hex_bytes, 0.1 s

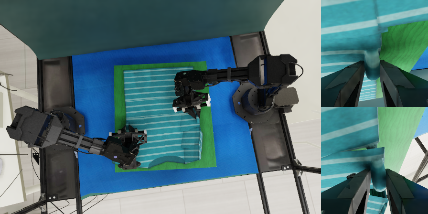R 158 913 141, 42 73 -54, 89 -44 9, 12. L -145 935 88, -18 81 56, -98 -16 -9, 12. Camera 1050, 0 98 19, 100 0 0

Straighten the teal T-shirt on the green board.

8047FE7FC800800800FFF800800800800800800FFF
